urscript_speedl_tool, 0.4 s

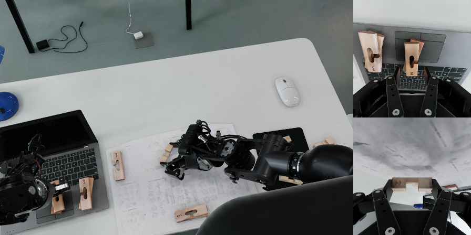R -26 925 335, -65 70 29, -41 0 -91, 65. L -346 899 213, -9 97 24, -94 0 -33, 51. Camera 964, 0 90 44, 100 0 0

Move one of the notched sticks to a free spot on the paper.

speedl(in_tool([0.010, 0.000, 0.008, 0.00, 0.00, 0.00]), a=5) # right
rq_move(111) # right
speedl(in_tool([0.005, 0.001, 0.019, 0.00, 0.00, 0.00]), a=5) # left
rq_move(105) # left
